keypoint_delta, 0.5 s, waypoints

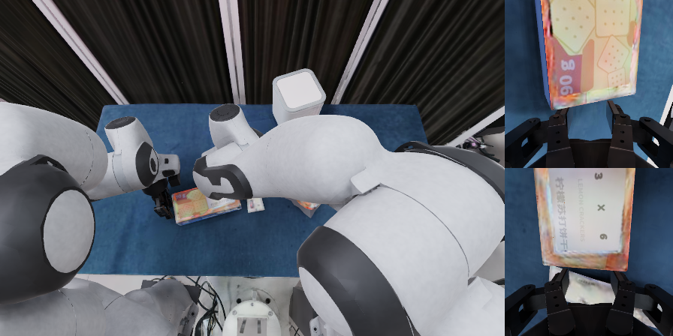R -50 825 251, 7 97 -24, -26 25 93, 50. L -281 829 187, 10 90 -42, 23 -43 -87, 40. Camera 863, -2 93 36, 100 2 0

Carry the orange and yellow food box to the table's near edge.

R499500501500498495498501503 L498499499502499499502500499
